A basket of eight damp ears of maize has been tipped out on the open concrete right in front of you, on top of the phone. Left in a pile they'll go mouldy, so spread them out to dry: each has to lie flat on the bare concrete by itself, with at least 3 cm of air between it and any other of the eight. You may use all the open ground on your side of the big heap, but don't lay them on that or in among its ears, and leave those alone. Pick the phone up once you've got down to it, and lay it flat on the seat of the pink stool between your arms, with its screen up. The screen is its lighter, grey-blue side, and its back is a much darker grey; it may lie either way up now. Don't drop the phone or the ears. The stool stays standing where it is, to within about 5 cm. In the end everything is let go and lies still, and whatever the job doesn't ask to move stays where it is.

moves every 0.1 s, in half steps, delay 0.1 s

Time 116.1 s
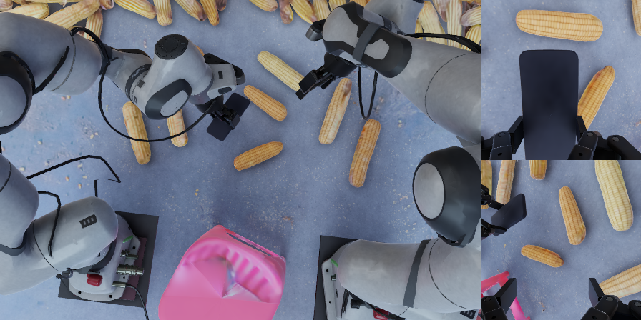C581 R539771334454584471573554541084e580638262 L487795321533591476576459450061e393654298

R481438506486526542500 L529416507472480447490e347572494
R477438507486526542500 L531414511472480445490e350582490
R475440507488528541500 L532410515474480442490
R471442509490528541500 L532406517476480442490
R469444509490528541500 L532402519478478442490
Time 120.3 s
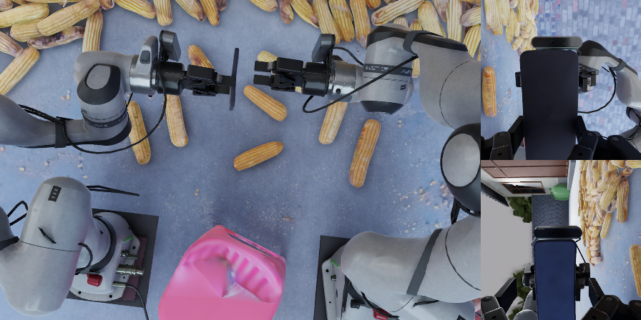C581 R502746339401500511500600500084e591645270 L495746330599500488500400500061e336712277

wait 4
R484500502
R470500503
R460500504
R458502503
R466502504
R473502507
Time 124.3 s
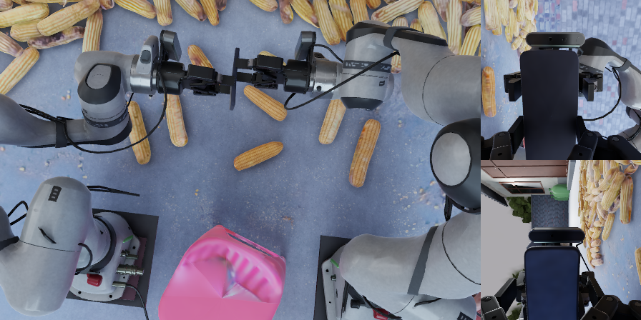C581 R492746340401500511500600500084e588646272 L495746331599500488500400500061e336712277

R500498496
R500500496
R500500496500500500460
R502500496500500502460
R502500496500500502460
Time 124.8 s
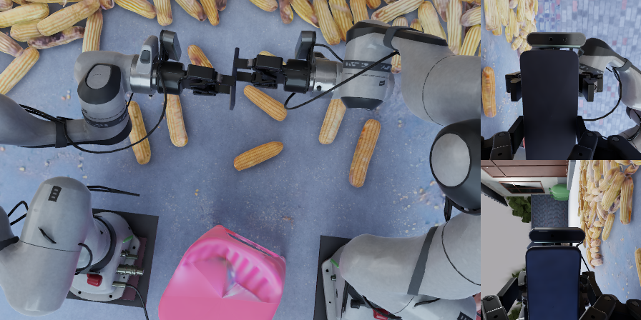C581 R492746340401500511500600500076e588646272 L495746331599500488500400500061e336712277

R502500496500500502460
R500498498500500502460
R500496498500500502460
R500496498500500502460
hold
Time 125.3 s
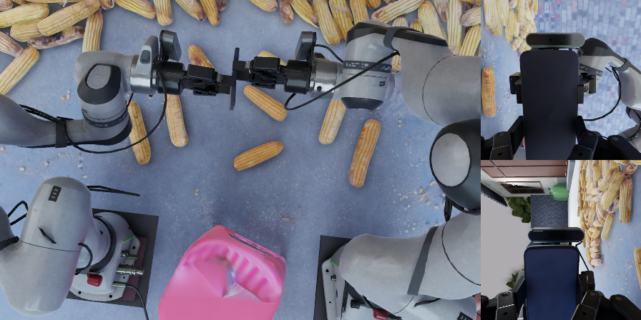C581 R492746340401500511500600500061e588646272 L495746330599500488500400500061e336712277

hold
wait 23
L498502502500498502525
L496502502500498502525
L496502502500498502525
R500506502 L494502501500498500519
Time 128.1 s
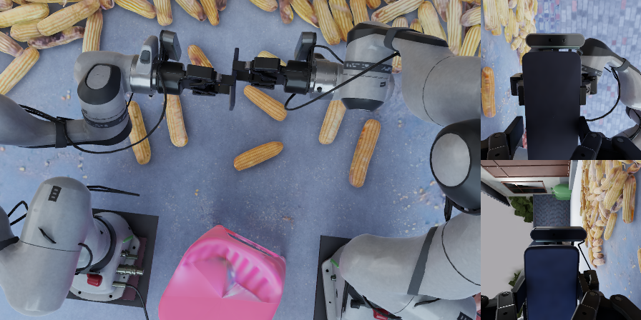C581 R491744339401498511498600500061e588646272 L495746331599500489500400500075e335712276

R505514506 L468502501500500500510e492464479
R507518507499502494490 L441500498e484448460
R507518507499502492490 L439500493
R522516496499500490490 L422502488500508502500
R534512482498500486490 L416504485500508504500
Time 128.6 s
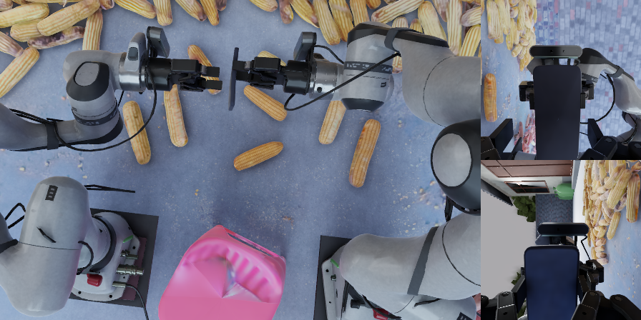C581 R492744340401498511498600500061e588645271 L486745335600499493498400500085e333709270

R543508471498498486490 L418504485500508504500
R537502448499494474490 L414506483500508504500
R524494427498490466490 L412506483498510504500
R513488418496488460490 L418506483498510504500
R504486407495488454490 L414508483498510504500
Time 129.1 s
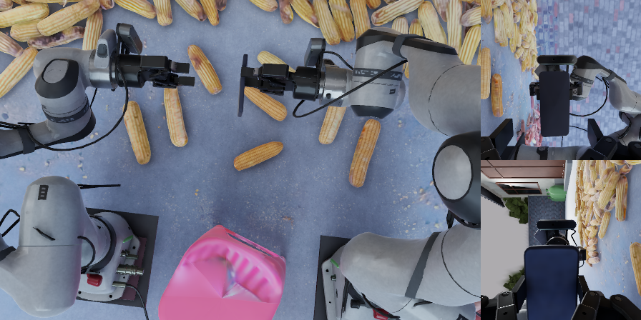C581 R497744333401506511506600499061e584640263 L468745337600498494498400500085e330702258

R500486403497488450490 L414508483498510504500
R498488408497488450490 L418510483498512504500e505444467
R496488406498490448490 L416510483498512504500e507446471
R496488408498492448490 L414512485498512504500
R499488416499492452490 L420510485498510504500
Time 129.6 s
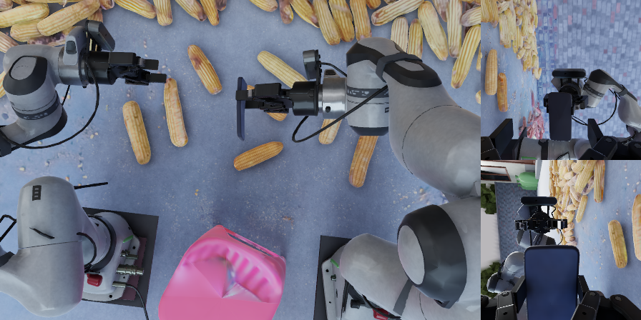C581 R496742320404526505526597498061e570631242 L453744338600498493498400500085e329697250

R499486412501494450490 L448510482498510504500
R500484407502494445490 L474510479498510504500
R504486421503494453490 L495510474498510504500
R503484417505494449490 L505508475498512504500
R503484415505494449490 L507508475498512504500
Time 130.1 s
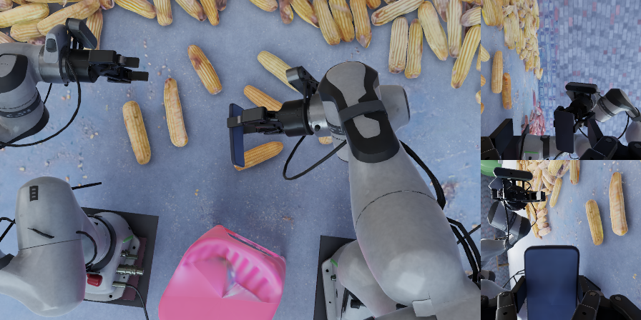C581 R493740303414551499551586499061e553633209 L444745339600498494498400500085e329693246

R504486427503496455490 L507508475498512504500
R502482423505496453490 L506510481498508504500
R501480419507494451490 L505508487498506504500
R501482432508496459490 L503506494
R498478426507496457490 L502504498
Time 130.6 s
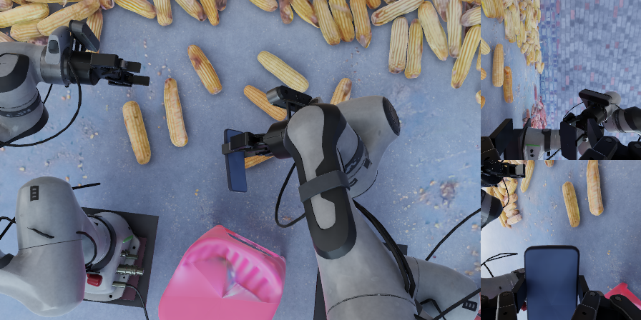C581 R492738288430571495571571502061e550644182 L445746336599500489500400500085e330692247

R499478418507494455490
R500480428506494461490
R498478422508494461490 L498498502
R497478416507494457490 L498498502
R496482428506494463490 L498496502
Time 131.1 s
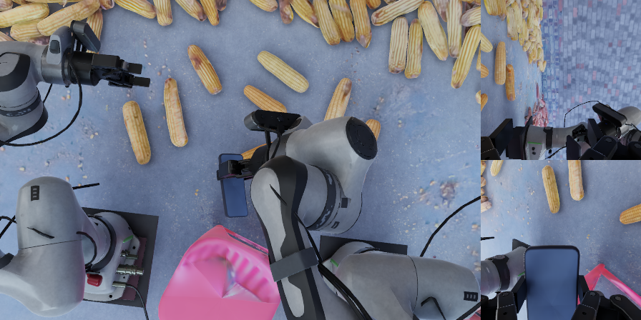C581 R492737276446584494584554506061e553656165 L445746336599501488501400501085e330691248

R492478422508494461490 L498496502
R489476419509492457490e530576442 L500496502
R490476431508494463490e521562455 L500496502
R488474425510494461490 L500496502
R489476419511492457490 L500496502
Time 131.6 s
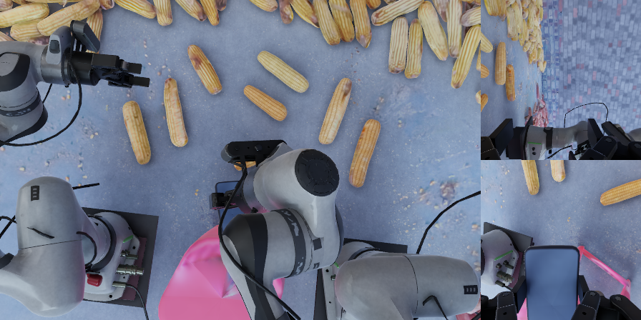C581 R491736261466594494593534511061e559668154 L445746336599501489501400501085e330691248

R490478431510494463490 L500496502
R488476423512492461490 L500496502
R489476419512492459490 L500496502
R490476429510492463490 L500496502
R486476423509494473490
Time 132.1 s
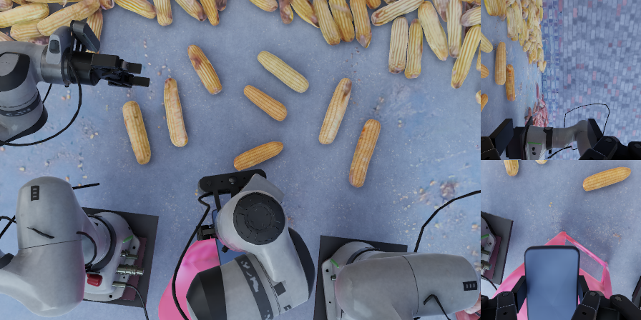C581 R490735246491600497598509517061e564676149 L445746336599501489501400500085e330691248

R485476417508496481490
R486476409507496487490
R487484403507496489490
R489490399507496493490
R487498401508498495490
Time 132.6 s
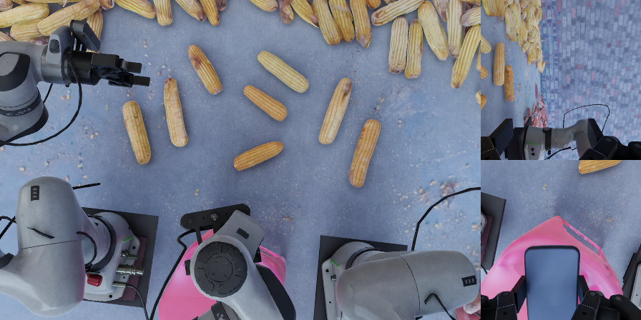C581 R489735232499600497598502518061e570680147 L445746336599500489500400500085e330692248

R486496425506498497490e554520494
R485510439e544516497
R485520451
R483526458
R484526465
